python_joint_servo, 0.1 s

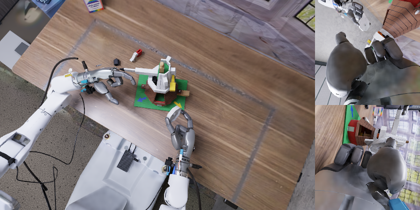R joints -89 -20 -1 -129 23 -14 1, 461 -123 178, 43 90 2, -76 35 55, 67, tips -45 -130 239, -45 -213 240, -13 -152 139, 9 -147 136, 26 -157 126. L joints 53 20 5 -73 -16 -49 -49, 447 78 228, -22 -97 -11, 95 -24 19, 82, tips -45 112 242, -46 210 240, -12 143 142, 9 141 144, 23 151 131. Camera 318 -134 956, 20 11 -97, 48 -88 0
right.servo_j([-1.552, -0.346, -0.017, -2.250, 0.395, -0.239, 0.015])
right.gripper.move(0.067)
right.move_thumb(-0.045, -0.130, 0.239)
right.move_index(-0.045, -0.213, 0.240)
right.move_middle(-0.013, -0.152, 0.139)
right.move_ring(0.009, -0.147, 0.136)
right.move_little(0.026, -0.157, 0.126)
left.servo_j([0.926, 0.351, 0.085, -1.279, -0.283, -0.858, -0.862])
left.gripper.move(0.082)
left.move_thumb(-0.045, 0.112, 0.242)
left.move_index(-0.046, 0.210, 0.240)
left.move_middle(-0.012, 0.143, 0.142)
left.move_ring(0.009, 0.141, 0.144)
left.move_little(0.023, 0.151, 0.131)

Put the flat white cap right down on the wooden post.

right.servo_j([-1.561, -0.313, -0.064, -2.249, 0.389, -0.205, 0.000])
right.gripper.move(0.023)
left.gripper.move(0.085)
left.move_thumb(-0.045, 0.113, 0.242)
left.move_middle(-0.012, 0.144, 0.142)
